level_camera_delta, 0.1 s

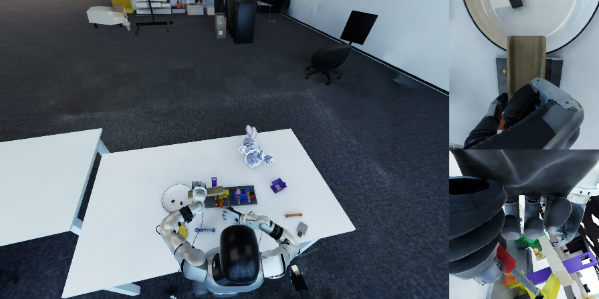R 39 945 406, -7 70 71, 99 -1 11, 16, tips 7 -82 133, 7 -110 131, 13 -77 86, 27 -80 86, 39 -82 70. L -114 925 497, 4 100 -1, -10 2 100, 42, tips 6 66 136, 2 121 135, 10 78 86, 25 81 82, 38 84 71. Camera 1011, 1 75 66, 100 -2 0

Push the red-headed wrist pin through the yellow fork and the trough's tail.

R500502505500500496484t500500500m500500500r500500500 L500500500500500500458t500500500i500500500m500500500l500500500
